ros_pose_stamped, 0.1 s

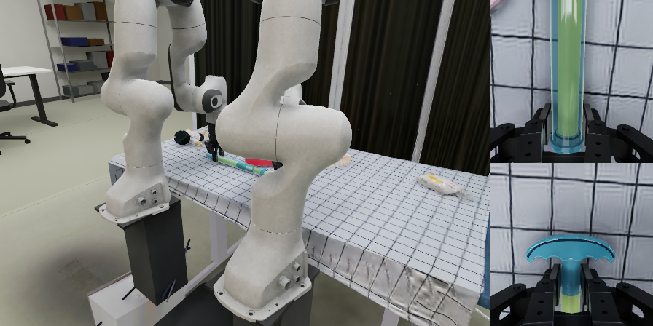R 391 -8 33, 0 2 -100, -100 -6 0, 18. L 378 312 26, 0 0 -100, -100 -5 0, 27. Camera -482 -571 520, 70 60 -39, 65 -76 0
right_pose: {position: {x: 0.3912, y: -0.0077, z: 0.0326}, orientation: {x: -0.727, y: 0.687, z: 0.007, w: 0.006}}
right_gripper: {position: 0.0185}
left_pose: {position: {x: 0.3777, y: 0.3116, z: 0.0258}, orientation: {x: 0.726, y: -0.688, z: -0.001, w: 0.002}}
left_gripper: {position: 0.0274}

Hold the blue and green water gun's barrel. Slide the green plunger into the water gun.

right_pose: {position: {x: 0.3934, y: -0.0046, z: 0.0278}, orientation: {x: -0.728, y: 0.686, z: -0.001, w: -0.001}}
right_gripper: {position: 0.0000}
left_pose: {position: {x: 0.3776, y: 0.3116, z: 0.0257}, orientation: {x: 0.726, y: -0.688, z: -0.001, w: 0.003}}
left_gripper: {position: 0.0002}
